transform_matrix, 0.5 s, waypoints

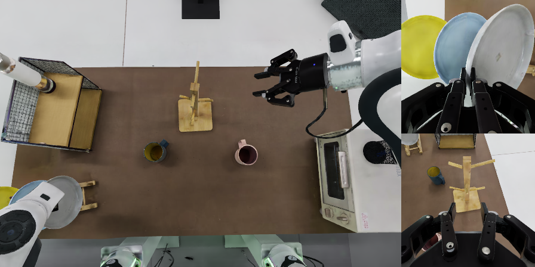R 684 -154 397, 11 70 -71, 99 -14 1, 47. L 337 550 237, -6 58 -81, 11 -80 -59, 8. Camera 479 12 882, 15 -1 -99, -2 -100 1
right matrix: 0.096 0.990 0.105 0.684 0.702 -0.142 0.698 -0.154 0.706 0.007 -0.708 0.397; gripper: 0.047
left matrix: 0.992 0.112 -0.055 0.337 0.123 -0.802 0.584 0.550 0.021 -0.587 -0.810 0.237; gripper: 0.008

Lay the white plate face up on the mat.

right matrix: 0.097 0.990 0.105 0.684 0.702 -0.143 0.698 -0.155 0.706 0.006 -0.708 0.397; gripper: 0.048
left matrix: 0.992 0.103 -0.074 0.332 0.127 -0.807 0.577 0.560 0.000 -0.582 -0.814 0.260; gripper: 0.000
